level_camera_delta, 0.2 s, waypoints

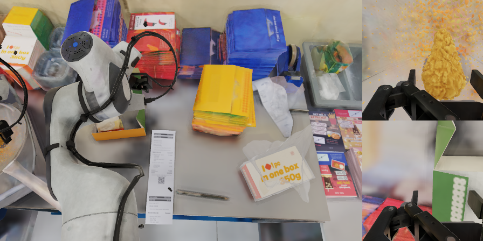R -146 674 408, 16 95 27, -98 19 -6, 73. L -590 714 260, -14 94 -32, -91 0 41, 78. Camera 753, 1 91 41, 100 -1 0

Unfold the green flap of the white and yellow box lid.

R514496508500500498501 L501500500500501500499
